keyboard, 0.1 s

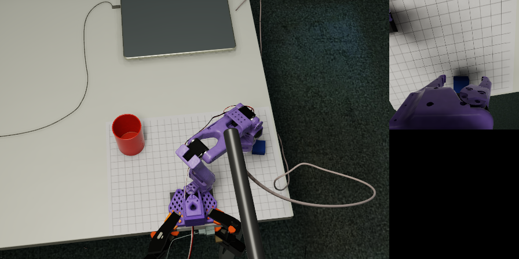R 116 1031 469, 6 100 0, 8 -1 100, 54. Camera 1086, 0 90 44, 100 0 0

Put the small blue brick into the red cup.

> a1 w3 x1
